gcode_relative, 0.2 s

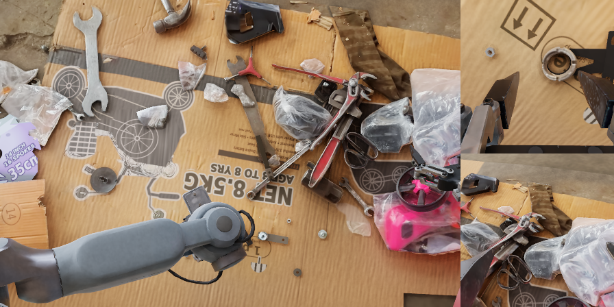R 418 -322 250, 78 22 -58, 26 -96 -2, 101. L 215 79 50, -1 3 -100, 52 -85 -3, 56. Camera 126 42 1218, 24 2 -97, 6 -100 0

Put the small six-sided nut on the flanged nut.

T2 G91 G1 X-12.4 Y37.1 Z3.5 A0.1 B-0.4 C4.2 S56.4
